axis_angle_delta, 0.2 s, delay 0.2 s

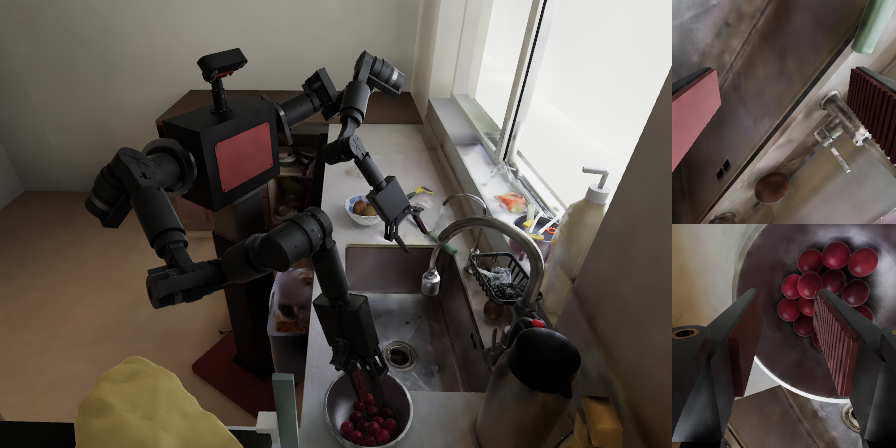R 732 -422 129, 34 -2 -94, -94 0 -34, 31. L 578 117 90, 47 26 -84, 27 87 42, 75. Camera 929 -826 824, -46 68 -57, 83 56 0

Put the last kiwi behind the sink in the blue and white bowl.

right position: 0.0 0.0 0.0; rotation: 0.35 -0.88 -0.33 0.1; gripper: 3.4
left position: 15.3 -4.8 -1.7; rotation: -0.71 -0.71 0.03 23.5; gripper: 7.6
